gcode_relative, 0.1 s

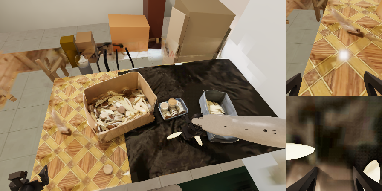R 415 -294 13, 0 0 -100, 12 -99 0, 52. L 355 536 112, 88 9 -47, 9 -100 -1, 89. Base. Head -11 55. Camera 168 47 886, 56 -11 -82, -18 -98 1

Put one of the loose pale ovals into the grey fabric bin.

T1 G91 G1 X-0.1 Y-0.6 Z1.5 A0.0 B0.0 C0.0 S53.3
